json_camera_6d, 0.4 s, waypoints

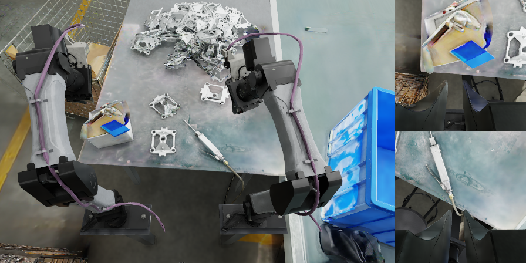R 121 -69 747, -27 7 96, 90 -35 27, 14. L -330 -98 734, -4 0 100, 100 -3 4, 18. Camera 876, 2 -49 -87
{"right": {"position": [0.121, -0.069, 0.747], "rotation": [-0.352, -0.935, -0.032, 0.898, -0.347, 0.271], "gripper": 0.014}, "left": {"position": [-0.330, -0.098, 0.734], "rotation": [-0.033, -0.999, 0.000, 0.999, -0.033, 0.041], "gripper": 0.018}}

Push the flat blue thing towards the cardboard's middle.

{"right": {"position": [-0.007, -0.040, 0.774], "rotation": [-0.642, -0.719, -0.265, 0.566, -0.678, 0.469], "gripper": 0.014}, "left": {"position": [-0.356, -0.097, 0.776], "rotation": [-0.059, -0.997, -0.043, 0.996, -0.061, 0.059], "gripper": 0.017}}
